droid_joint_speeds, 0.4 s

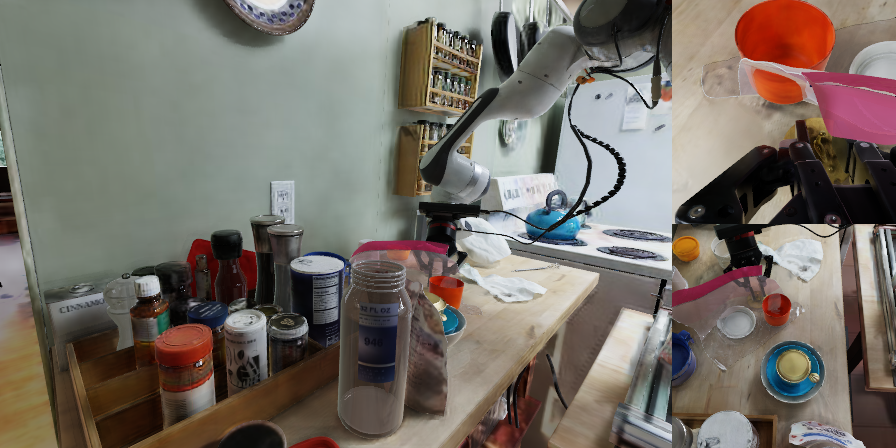R joints -30 29 24 -124 30 120 34, 450 89 27, -32 64 -70, 89 45 0, 24. Camera 64 763 315, 73 -65 -20, -67 -75 2

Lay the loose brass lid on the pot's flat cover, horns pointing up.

[0.00, 0.00, 0.00, 0.01, 0.00, 0.00, 0.00, 0.72]
